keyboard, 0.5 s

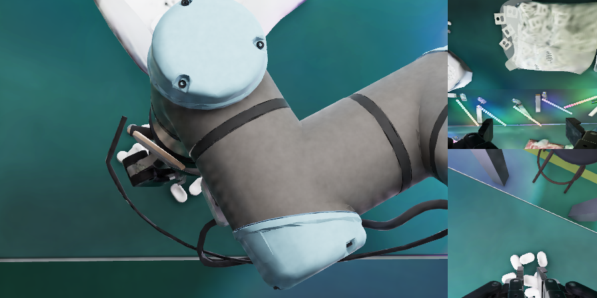R 32 759 190, 0 100 0, -91 0 -41, 20. L -320 372 276, 0 88 47, -100 0 -1, 87. Camera 790, 8 96 27, 100 -9 0

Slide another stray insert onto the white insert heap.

R> a22 s5 e8 x20
